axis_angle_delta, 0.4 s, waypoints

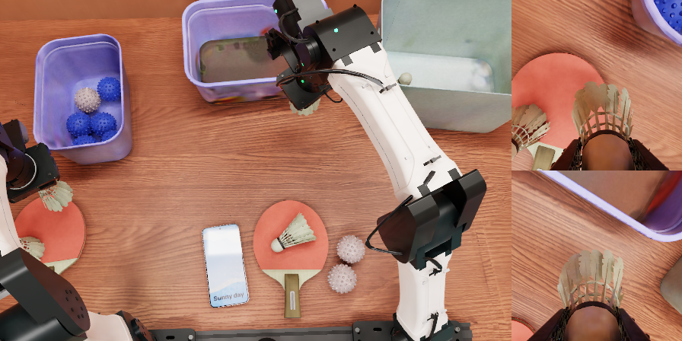R 427 -68 212, 30 0 -95, 55 -82 17, 25. L 285 409 147, 12 7 -99, 43 -90 -1, 26. Camera 20 34 893, 35 -1 -94, -3 -100 0

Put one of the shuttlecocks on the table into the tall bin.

right position: 3.2 -13.0 9.4; rotation: -0.18 -0.77 -0.61 15.4; gripper: 1.9
left position: 3.4 -10.3 1.3; rotation: 0.05 -0.02 -1.00 13.5; gripper: 2.1
